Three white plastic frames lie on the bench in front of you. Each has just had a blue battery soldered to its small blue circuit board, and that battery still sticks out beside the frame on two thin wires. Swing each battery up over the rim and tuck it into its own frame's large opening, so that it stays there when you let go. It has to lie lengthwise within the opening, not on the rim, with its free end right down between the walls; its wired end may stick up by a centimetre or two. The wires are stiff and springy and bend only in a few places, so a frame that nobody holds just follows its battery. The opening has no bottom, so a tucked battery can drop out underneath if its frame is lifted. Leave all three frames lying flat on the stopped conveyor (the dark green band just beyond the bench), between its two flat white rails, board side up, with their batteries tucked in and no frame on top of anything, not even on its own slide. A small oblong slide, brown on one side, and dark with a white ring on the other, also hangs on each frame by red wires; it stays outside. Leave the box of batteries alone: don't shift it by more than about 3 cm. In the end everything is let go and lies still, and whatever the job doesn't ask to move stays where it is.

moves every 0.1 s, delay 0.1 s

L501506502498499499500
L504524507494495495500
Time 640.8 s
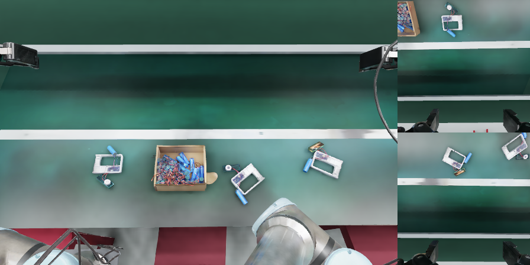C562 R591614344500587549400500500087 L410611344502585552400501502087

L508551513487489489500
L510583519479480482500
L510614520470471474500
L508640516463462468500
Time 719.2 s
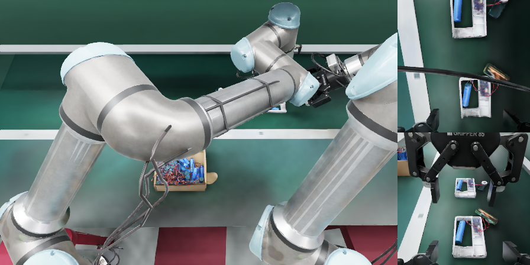C562 R580705392426567500502503600087 L565702390516599495509504600087

done
